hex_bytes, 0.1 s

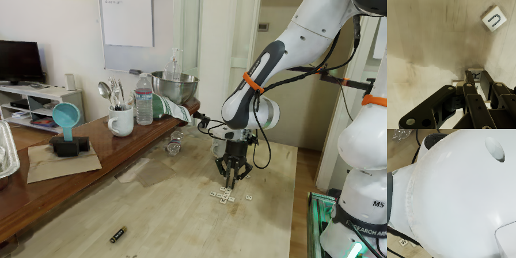R 154 502 716, -9 97 -22, 92 0 -39, 17. Camera 518, 2 38 92, 100 -5 0

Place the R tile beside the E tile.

800800800800800800F5B
